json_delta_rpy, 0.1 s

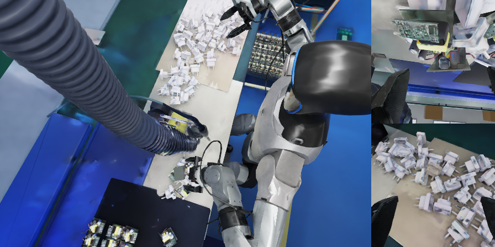R 224 -354 173, 69 41 -59, 46 -88 -7, 82. L 208 187 68, 55 5 -83, -18 98 -6, 74. Camera 194 236 758, 10 -30 -95, -95 -30 0

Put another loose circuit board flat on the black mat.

{"left": {"position": {"x": 3.1, "y": 0.2, "z": -5.7}, "rotation": {"roll": 0.0, "pitch": 0.2, "yaw": -0.2}, "grip": 0.91}}
